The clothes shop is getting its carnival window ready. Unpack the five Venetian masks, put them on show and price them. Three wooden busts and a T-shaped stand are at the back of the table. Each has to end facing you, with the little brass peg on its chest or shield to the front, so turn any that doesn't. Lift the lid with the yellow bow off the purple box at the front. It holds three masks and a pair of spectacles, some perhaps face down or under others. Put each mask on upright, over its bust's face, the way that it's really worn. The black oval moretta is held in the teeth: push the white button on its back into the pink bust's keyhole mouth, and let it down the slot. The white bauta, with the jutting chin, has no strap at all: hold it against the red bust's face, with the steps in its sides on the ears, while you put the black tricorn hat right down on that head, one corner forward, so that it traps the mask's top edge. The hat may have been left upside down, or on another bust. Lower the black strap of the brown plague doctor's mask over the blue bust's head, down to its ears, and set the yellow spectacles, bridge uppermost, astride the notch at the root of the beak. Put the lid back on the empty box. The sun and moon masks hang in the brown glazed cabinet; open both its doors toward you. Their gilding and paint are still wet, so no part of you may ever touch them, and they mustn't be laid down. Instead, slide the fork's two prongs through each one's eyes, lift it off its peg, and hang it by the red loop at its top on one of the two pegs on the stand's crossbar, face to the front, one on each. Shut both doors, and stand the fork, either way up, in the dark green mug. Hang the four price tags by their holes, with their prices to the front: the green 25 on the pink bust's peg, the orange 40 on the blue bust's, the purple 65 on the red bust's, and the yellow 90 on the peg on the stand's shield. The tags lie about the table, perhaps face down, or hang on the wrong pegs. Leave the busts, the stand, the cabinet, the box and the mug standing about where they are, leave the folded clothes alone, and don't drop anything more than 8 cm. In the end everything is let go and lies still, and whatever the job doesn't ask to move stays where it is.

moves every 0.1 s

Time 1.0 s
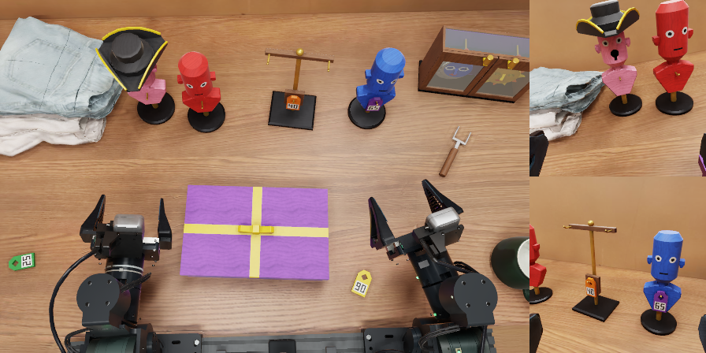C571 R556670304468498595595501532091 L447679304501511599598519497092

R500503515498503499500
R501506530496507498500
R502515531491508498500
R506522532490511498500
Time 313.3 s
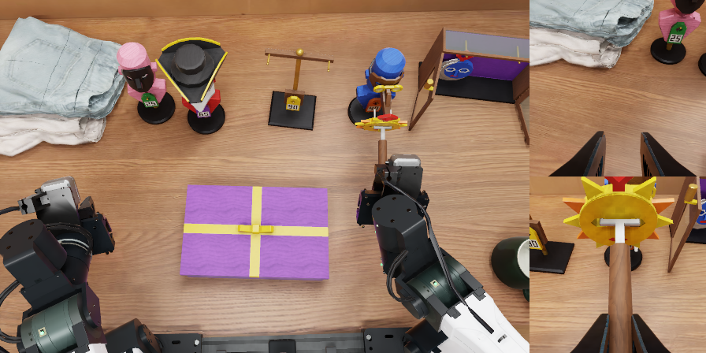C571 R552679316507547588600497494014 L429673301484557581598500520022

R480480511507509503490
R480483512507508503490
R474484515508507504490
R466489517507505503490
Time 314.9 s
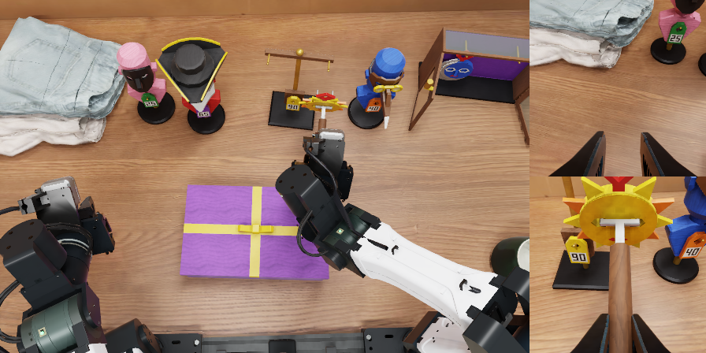C571 R529687330511547588599498488014 L429673301484557581598500520022

R497487514500501502490
R497487514499500502490
R497486513
R497486510
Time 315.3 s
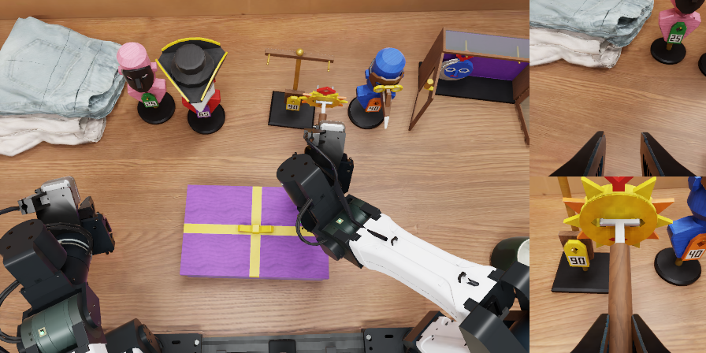C571 R529687332511549586599499488014 L429673301484557581598500520022

R497487507
R497487506
R498487506
R499489505
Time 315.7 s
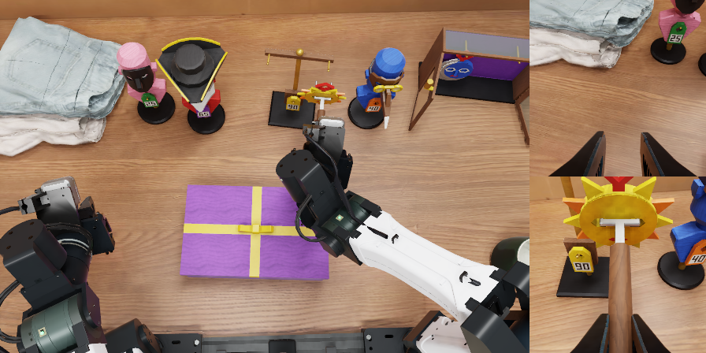C571 R528685334510549587599500488014 L429673301484557581598500520022

R500494503
R500497501
R500497500
R501498500
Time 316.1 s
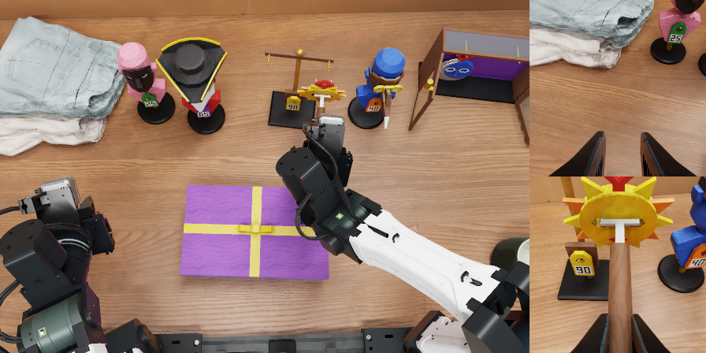C571 R528684334510548587599500488014 L429673301484557581598500520022

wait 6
R502498503501502500490
R502497506
R503497508501503500490
R503500507
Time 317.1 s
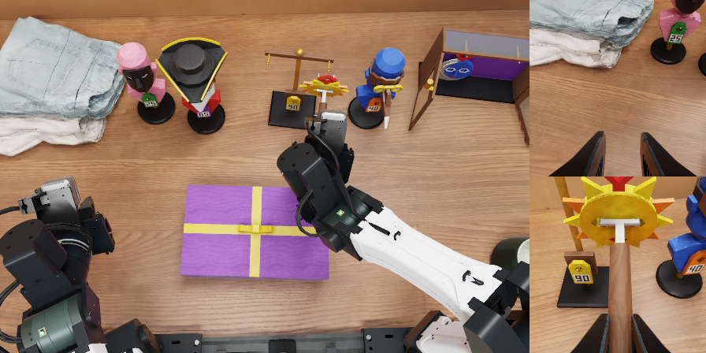C571 R528682335511547587599501487014 L429673301484557581598500520022

R502504504
R501505502
R500505501
R499504501
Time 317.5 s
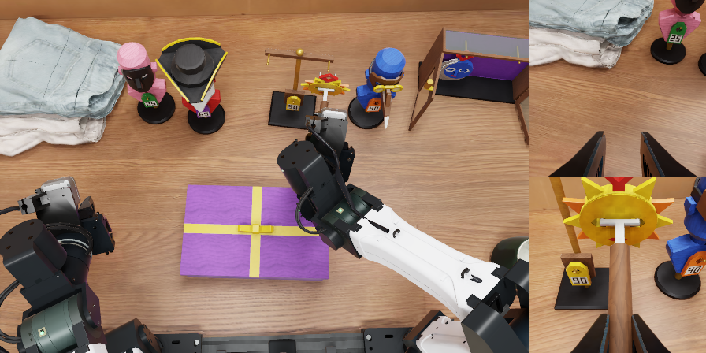C571 R529682336513547587599500486014 L429673301484557581598500520022

R500504501
R500502501
hold
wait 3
R499500504
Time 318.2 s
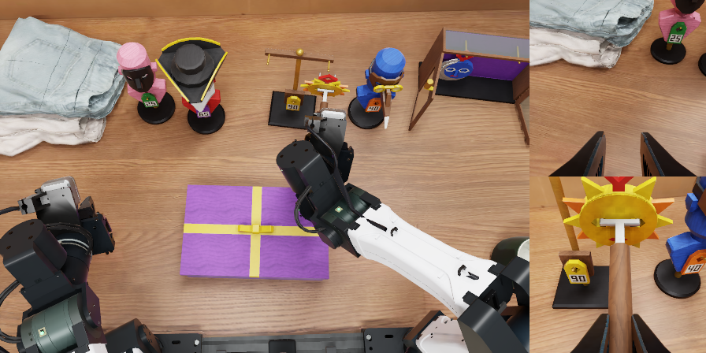C571 R529683337513548587599500485014 L429673301484557581598500520022

R499499509
R500499512499500501490
R500498512498499501490
R497499508498498502490
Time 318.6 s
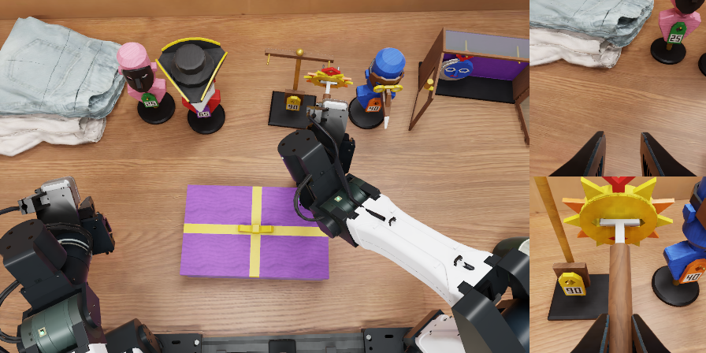C571 R530682341515547587599500483014 L429673301484557581598500520022

R496501505497497501490
R497503505496497501490
R497503506496497501490
R497503504495498501490
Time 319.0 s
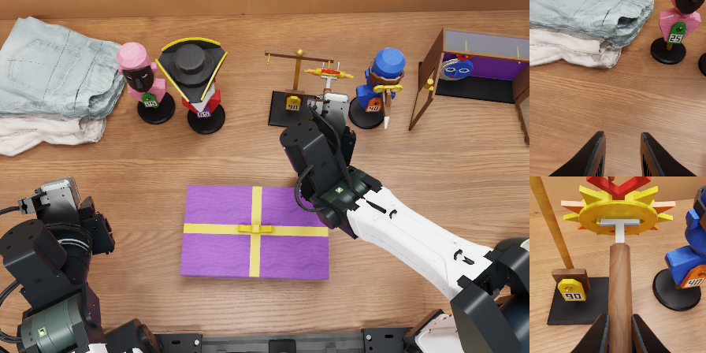C571 R531682343515550586599499483014 L429673301484557581598500520022

R496503502495498502490
R495503500495498502490
R495502499496498503490
R495503498495498503490
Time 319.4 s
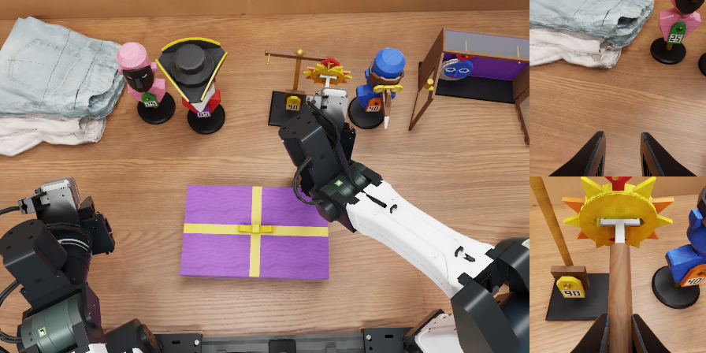C571 R530682343515553584599497484014 L429673301484557581598500520022

R496504497495498504490
R496503498496499504490
R496503497496499504490
R496502497496499504490
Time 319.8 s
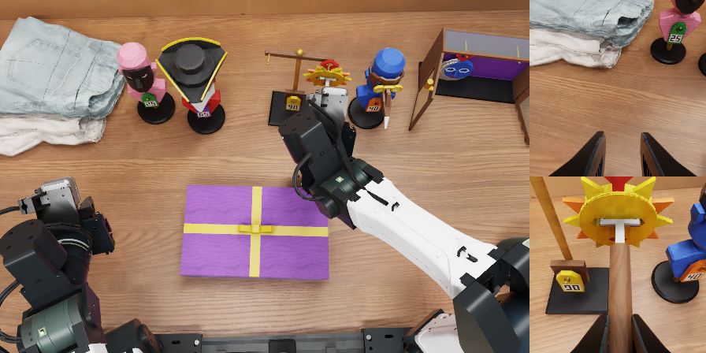C571 R530682343514556581599497485014 L429673301484557581598500520022

R496503498495499504490
R496502498495499504490
R495502498496499505490
R495503497496499505490
